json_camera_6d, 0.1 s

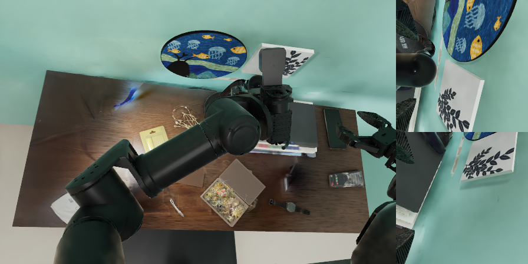R 454 -54 834, -48 -59 65, 87 -36 33, 95. L 164 -128 739, 5 -41 91, 100 -4 -7, 87. Camera 885, 22 -26 -94
{"right": {"position": [0.454, -0.054, 0.834], "rotation": [-0.040, -0.725, -0.688, 0.874, -0.358, 0.327], "gripper": 0.095}, "left": {"position": [0.164, -0.128, 0.739], "rotation": [-0.066, -0.909, -0.411, 0.997, -0.039, -0.072], "gripper": 0.087}}

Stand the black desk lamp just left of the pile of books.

{"right": {"position": [0.454, -0.054, 0.834], "rotation": [-0.040, -0.725, -0.688, 0.875, -0.358, 0.327], "gripper": 0.095}, "left": {"position": [0.164, -0.123, 0.727], "rotation": [-0.070, -0.907, -0.416, 0.996, -0.040, -0.080], "gripper": 0.095}}
